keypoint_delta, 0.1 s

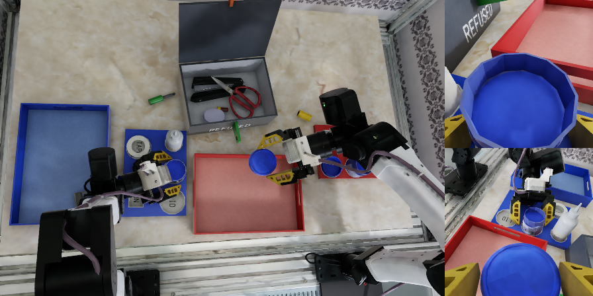R 222 658 122, -86 45 -24, -32 -12 94, 59. L 26 835 115, 88 35 32, 34 0 -94, 68. Camera 860, 18 96 22, 98 -19 0

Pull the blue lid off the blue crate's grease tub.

R500500500487495538513505462 L497492500503496497500493506
